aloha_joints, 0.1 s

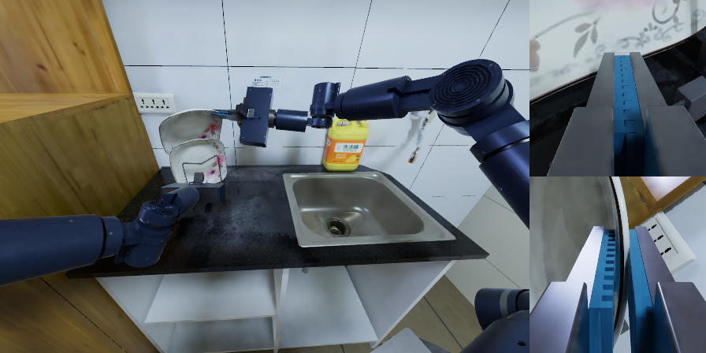R joints 31 78 110 50 -99 -53 15, 712 -111 448, 53 85 4, 49 -34 80, 5. L joints -32 108 49 -73 -50 31 -116, 712 -48 206, 84 -34 -41, -38 -93 0, 0. Torso joints 268. Base. Head -23 32. Camera 143 -29 572, 79 -33 -52, -38 -92 1
[-0.565, 1.878, 0.850, -1.268, -0.870, 0.541, -2.019, 0.00, 0.532, 1.362, 1.922, 0.872, -1.730, -0.927, 0.267, 0.05, 0.268, 0.000, 0.000, 0.000, -0.401, 0.550]

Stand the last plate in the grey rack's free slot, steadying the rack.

[-0.565, 1.878, 0.850, -1.268, -0.870, 0.541, -2.019, 0.00, 0.520, 1.358, 1.924, 0.884, -1.719, -0.929, 0.240, 0.00, 0.268, 0.000, 0.000, 0.000, -0.399, 0.549]
